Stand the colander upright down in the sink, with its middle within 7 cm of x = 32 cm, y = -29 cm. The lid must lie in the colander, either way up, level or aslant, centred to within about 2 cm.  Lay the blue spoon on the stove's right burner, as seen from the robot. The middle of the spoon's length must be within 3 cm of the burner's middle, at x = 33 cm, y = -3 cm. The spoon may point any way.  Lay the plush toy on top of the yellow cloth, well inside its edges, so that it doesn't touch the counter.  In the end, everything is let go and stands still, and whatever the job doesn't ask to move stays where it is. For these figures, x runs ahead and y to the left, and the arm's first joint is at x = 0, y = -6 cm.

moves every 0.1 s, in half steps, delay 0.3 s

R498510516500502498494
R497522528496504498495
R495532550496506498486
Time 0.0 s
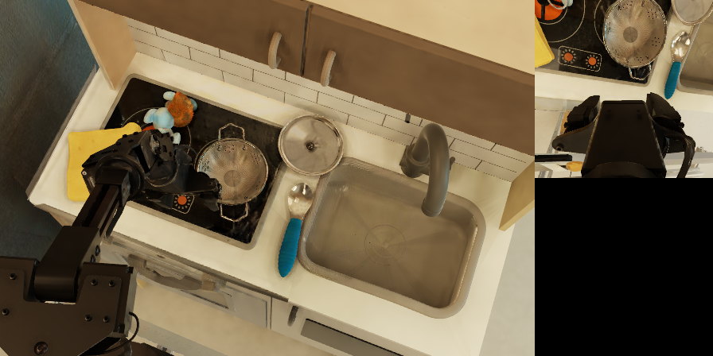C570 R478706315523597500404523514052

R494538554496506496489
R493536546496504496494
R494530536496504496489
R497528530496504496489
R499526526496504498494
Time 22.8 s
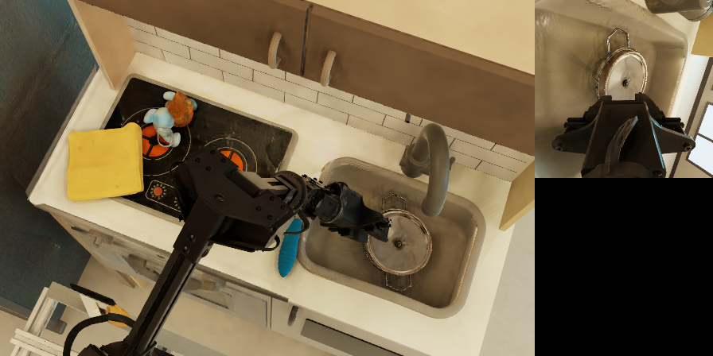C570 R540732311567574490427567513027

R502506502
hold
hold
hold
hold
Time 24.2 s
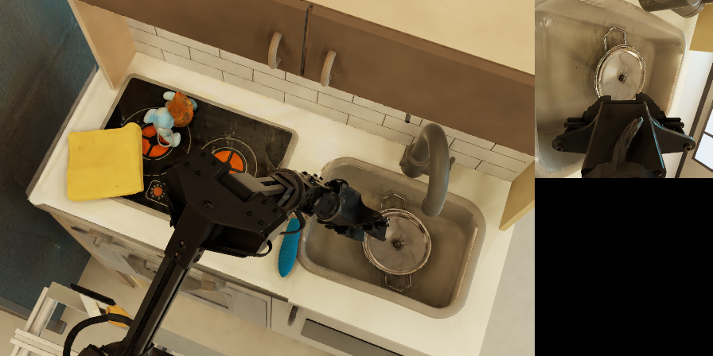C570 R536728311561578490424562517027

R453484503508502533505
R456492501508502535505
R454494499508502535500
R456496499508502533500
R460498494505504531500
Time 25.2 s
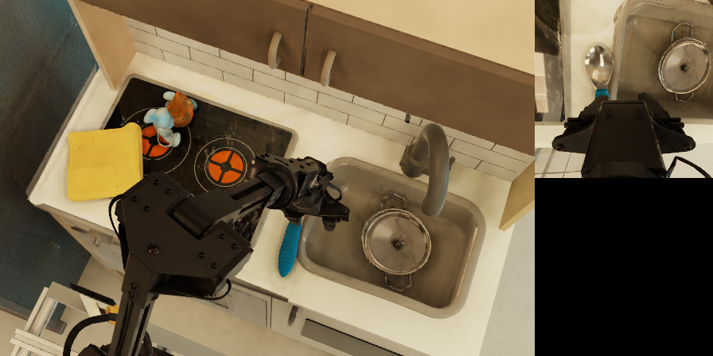C570 R516722313512599501404511524033

R483504494499500506500
R480506496
R478508498499498506500
R482506496
R488502497
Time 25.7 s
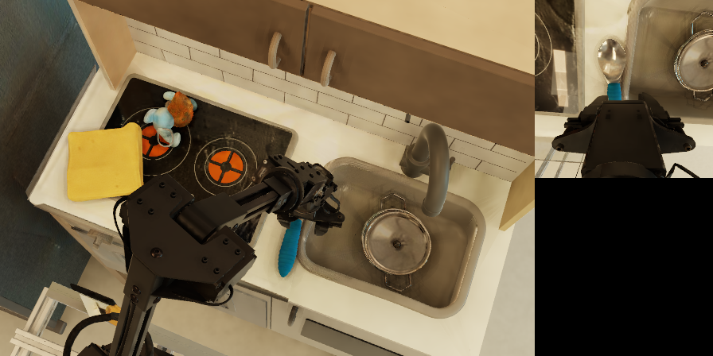C570 R513723312503600501404502527033

R490500497
R488502499
R490500499
R490500497
R492500499
R496502500
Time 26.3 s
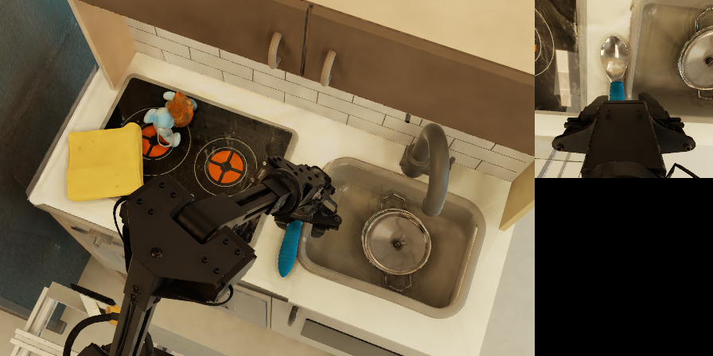C570 R512723312501600502404501528033

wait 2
R498520504
R495540506
R495538506
R494534501
R500518502500500500466
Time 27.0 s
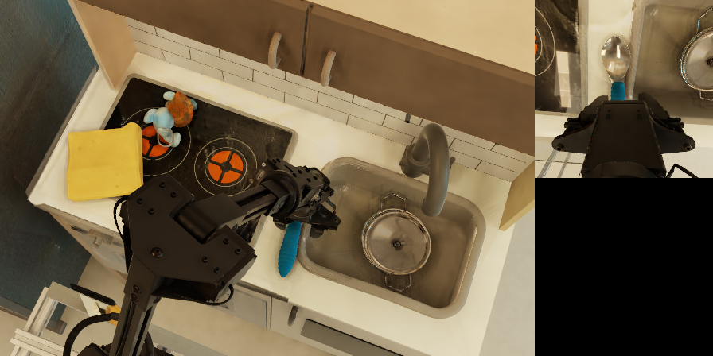C570 R512726312502600503404501527033

R502508502500500500466
R502502502500500500480
R504504500500500500480
R502504500500500500480
R502484500
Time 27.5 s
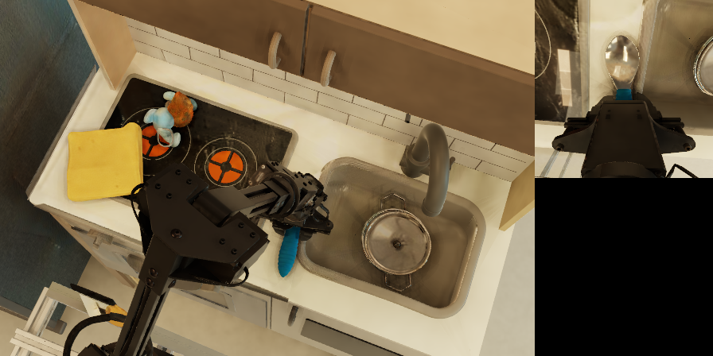C570 R510730312500600502404500527021

R504464500
R502452500
R502450500
R502468500
R502484500
R502492500
R502494500
R502494498
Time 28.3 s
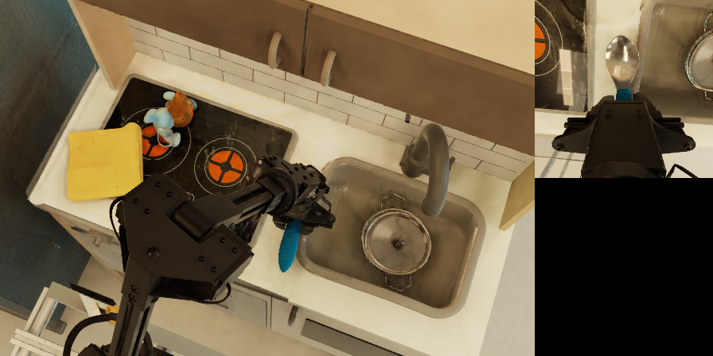C570 R510723313500600502404499527021

R502494498
R500494500
R500496502
hold
hold
hold
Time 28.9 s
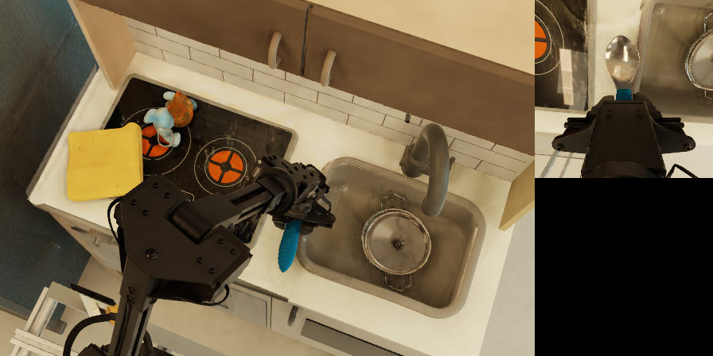C570 R510723312500600502404499527021

R484502514498508500490
R470504531498518500490
R455504547500522500490
R448506555500524500490
R456504550500520498490
R454506549500520500490
R450510553500526500490
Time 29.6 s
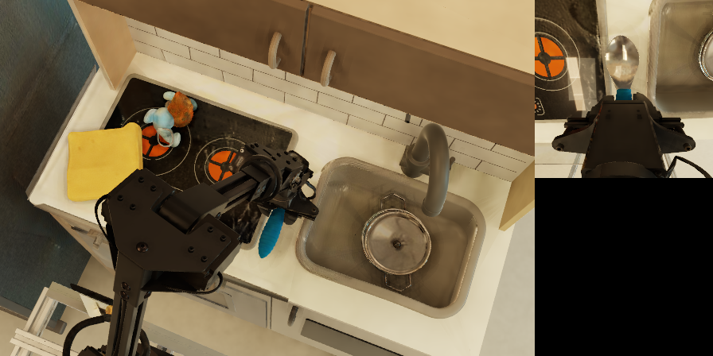C570 R503722320500600503411498546021

R457508548500522500490
R457510540498520500490
R464510536498524500490
R468510531498518500490
R477514526500508500490
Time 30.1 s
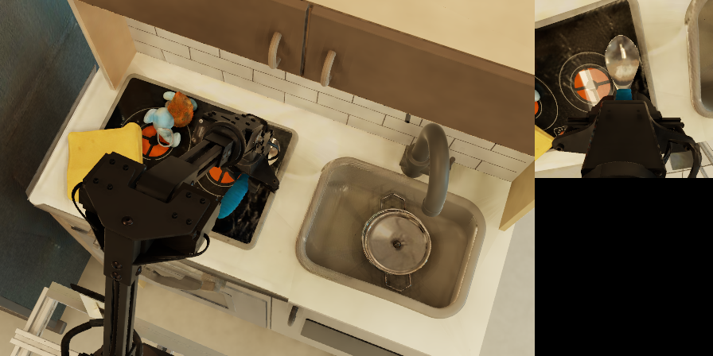C570 R493723330500600503424498565021

R482516520
R484518516500502500490
R486516517
R488514515
R493514511
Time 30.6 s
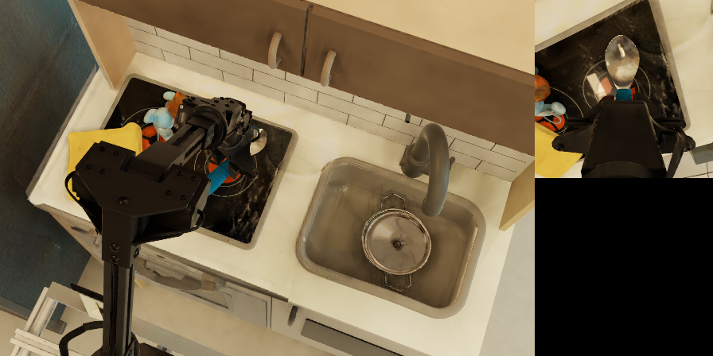C570 R488725335499600502430498571021

R497516508
R499518508
R497516508
R497510506502502498516
R499506508502502498516
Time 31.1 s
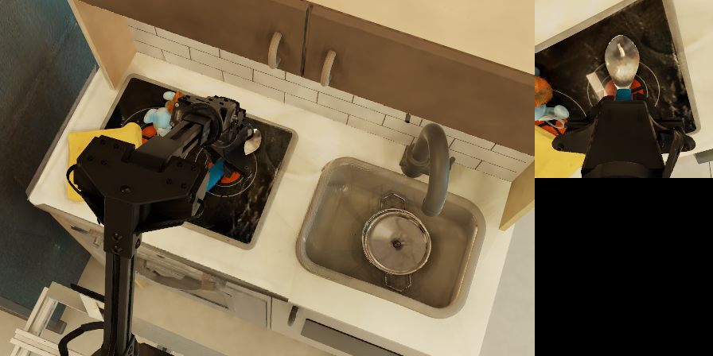C570 R486728336499600501430498571021

R499506506502500498513
R497504508
R499504506
R498504504
hold
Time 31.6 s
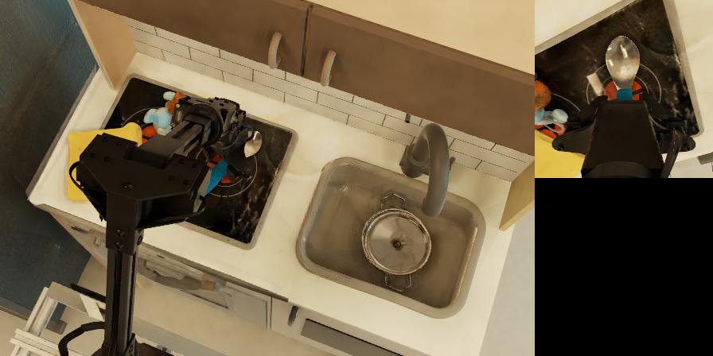C570 R486729337499600502431498572035

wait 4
R502480498
R502460498
R491452507498504502500
R478448520500508500500
R460462536500512500510
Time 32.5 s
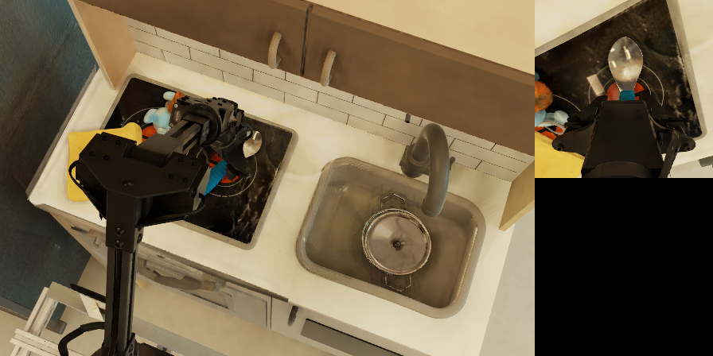C570 R486728337500600502431499572035

R447474546500512500510
R449484545500512500505
R456490537498512500508
R463496528498510502507
R472498521498508502500
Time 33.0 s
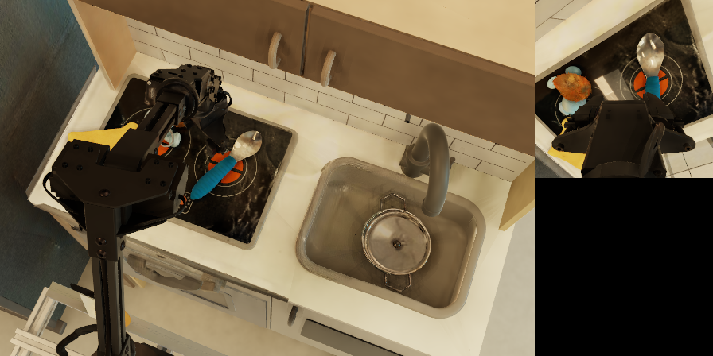C570 R477718347500600505440496580044

R476498513496508502500
R481496512496508500500
R487498507
R490502503
R492504503
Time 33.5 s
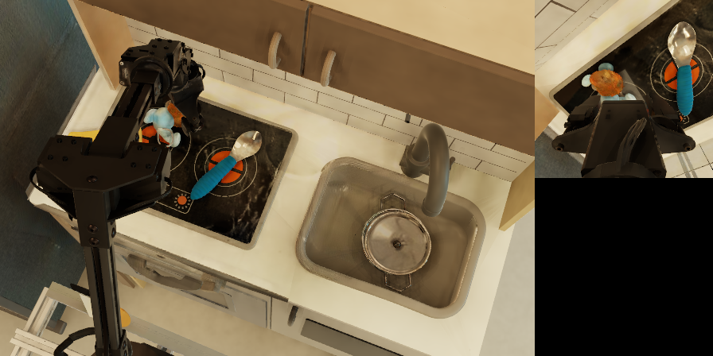C570 R471717353500600504448496585050

R489504505
R489506505496502502500
R489506505
R494502501
R496502498
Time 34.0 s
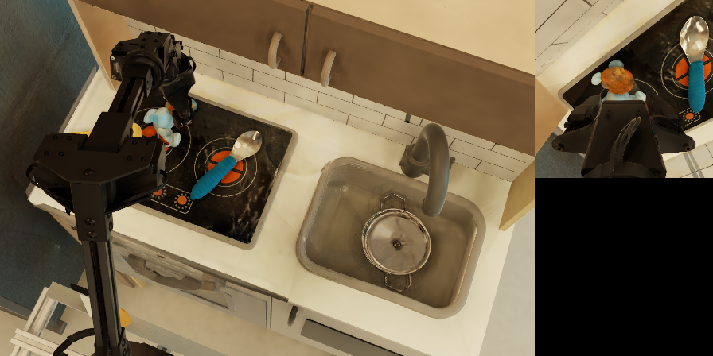C570 R468718355500600504448497586050

R498500496
R498500496
R499500494
R499500494
hold
hold
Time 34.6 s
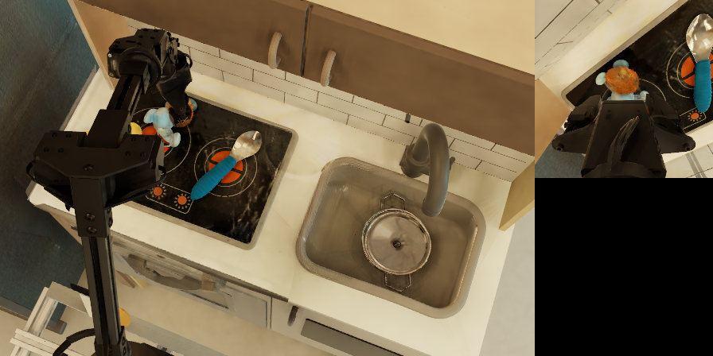C570 R467719356500600503448497586050

hold
hold
R500516500
R500530502
R498538502
R498536504
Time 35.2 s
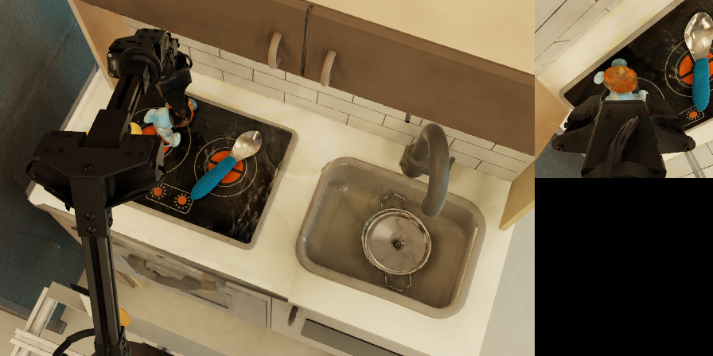C570 R467719355500600502448498586050

R497528506
R499522506
R499512506504500498460
R500504504504500498460
R500500504504500500463
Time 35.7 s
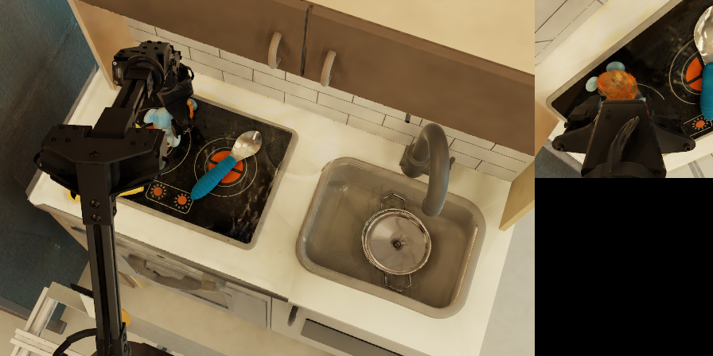C570 R467727355500600500448500586050

R500500504504500500474
R500500504502498500474
R502500504502498500474
R500480502
R500458502
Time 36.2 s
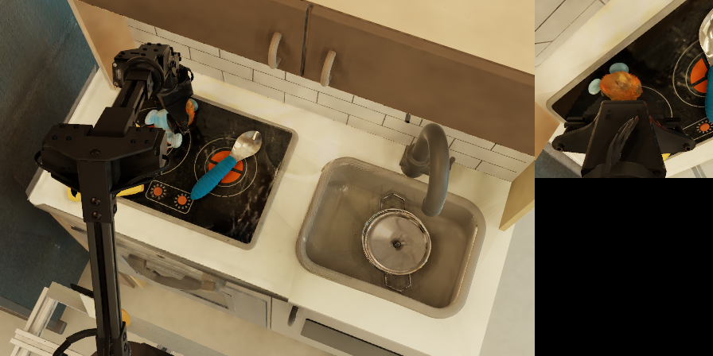C570 R467727355500600501449499586027

R500450500
R500448498
R500466500
R500486500
R500494498
R498496496
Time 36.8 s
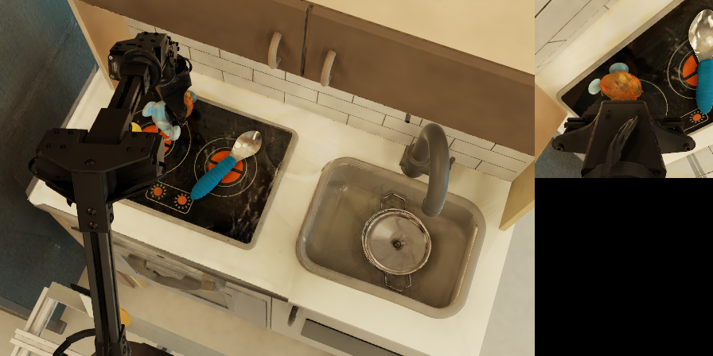C570 R467720355500600502449498586027

R498496498
R500496498
R500496498
hold
hold
hold
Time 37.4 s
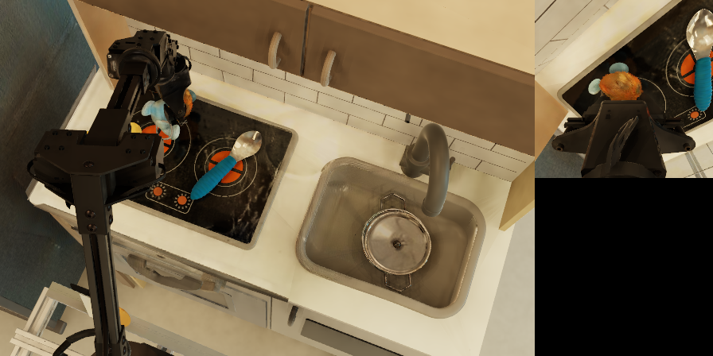C570 R467720355500600501449499586027

hold
R487500493500508500490
R477502485500516500490
R458502475502524500490
R448508464500530500490
R444508460500530500490
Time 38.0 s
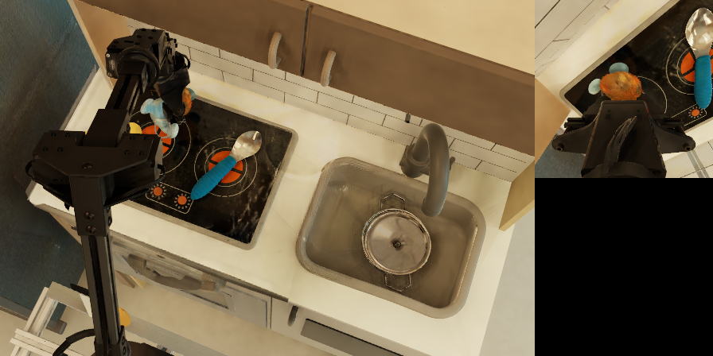C570 R465718355500600502453498588027

R442508461502530500490
R448506464502532500490
R453506469502530500490
R472504483502518500490
R477506485500516500490
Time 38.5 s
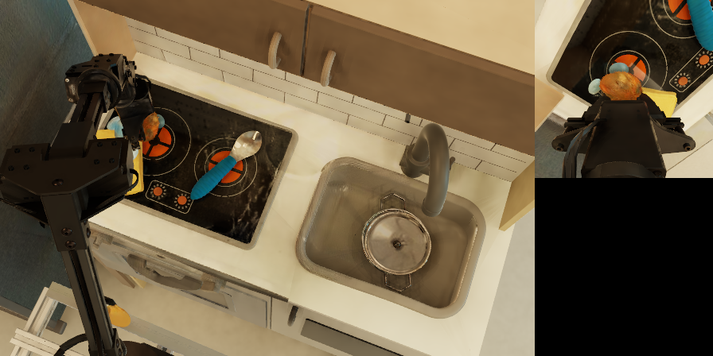C570 R453720345500600501481499598027

R477508485502522500490
R481508486502514500490
R483510490
R489514491
R489516493
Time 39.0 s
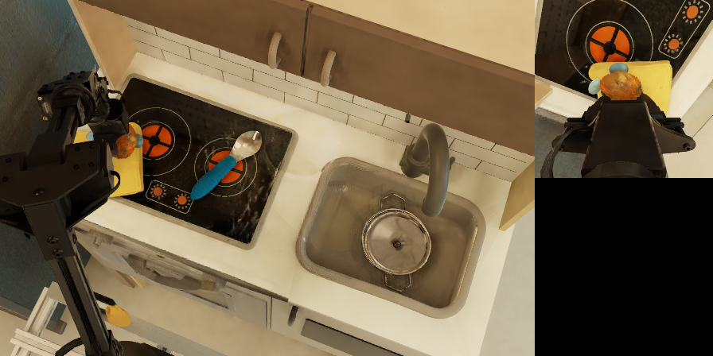C570 R446721341500600501496499600027

R491518491
R493516493
R496516496
R498520496
R500522496
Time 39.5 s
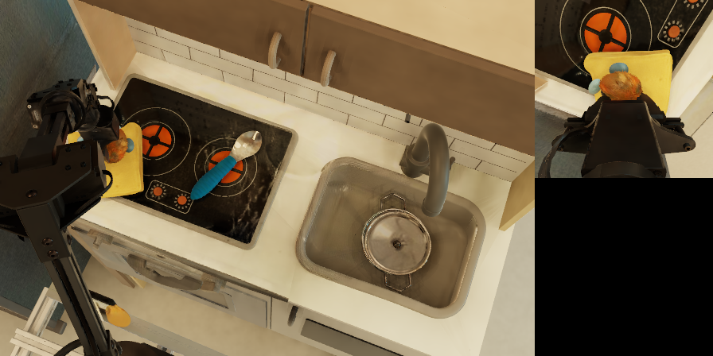C570 R444722341500600503497497600027

R501518494498502500522
R500510496498502500522
R500508498500502498518
R500508498
R500508496
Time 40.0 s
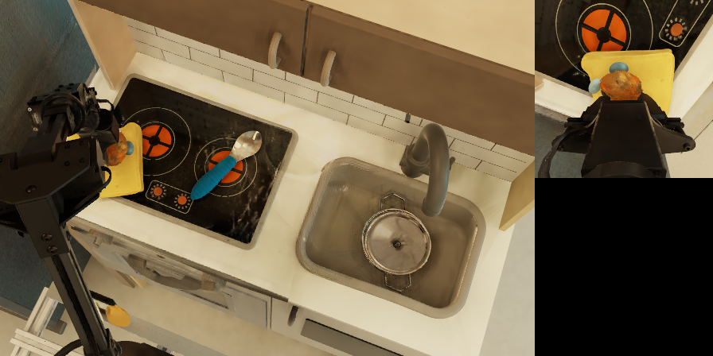C570 R443724340500600503497497600045

R500508496
R500506498
R500504498
hold
hold
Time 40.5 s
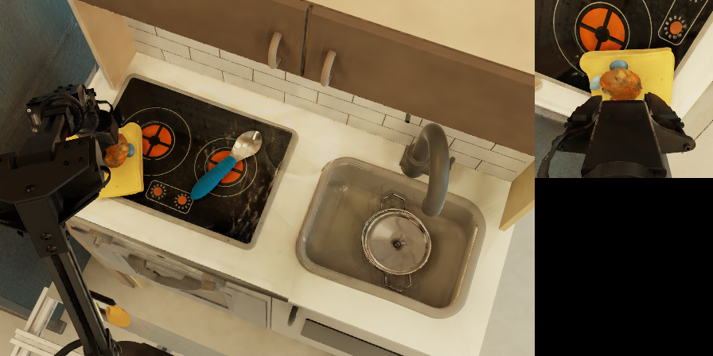C570 R443725340500600503498497600047

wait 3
R502480500
R502458500
R502440500
R502428504
R502432504
R502438504
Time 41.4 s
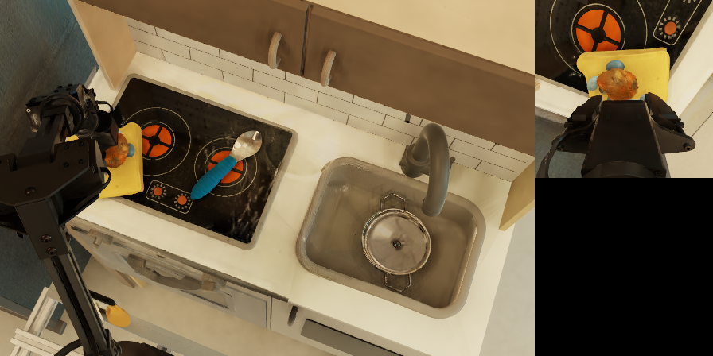C570 R443721339500600501499499600047

R502460504
R499480506
R499490506
R502490504
R500490504
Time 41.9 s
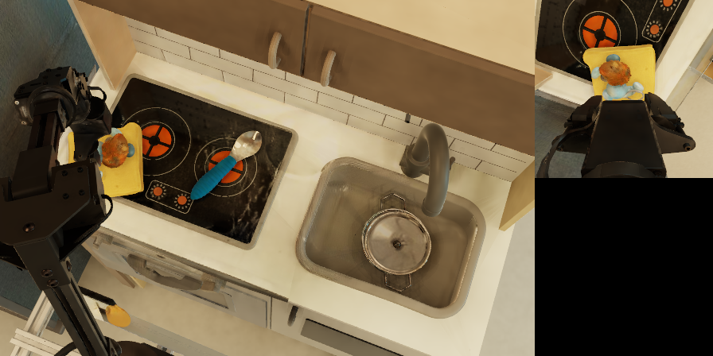C570 R444712338500600500499500600047

R499490506
R500492504
R500494504
hold
hold
hold
